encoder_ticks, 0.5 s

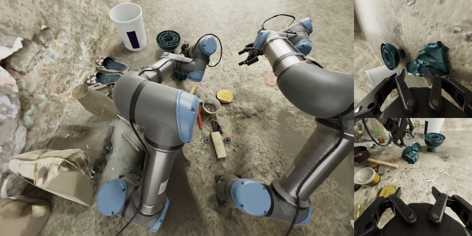R joints -103 -132 -66 -75 135 -95, 741 -370 168, 12 70 -71, 99 -17 0, 88. L joints -110 -132 -77 -32 121 56, 773 -19 140, 57 34 -75, -72 -24 -65, 67. Camera 77 14 769, 40 0 -92, 0 -100 0
879,549,1296,1189,3587,965,88,795,548,1167,1688,3425,2683,67

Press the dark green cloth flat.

879,549,1296,1189,3587,965,88,800,524,1187,1694,3423,2688,66
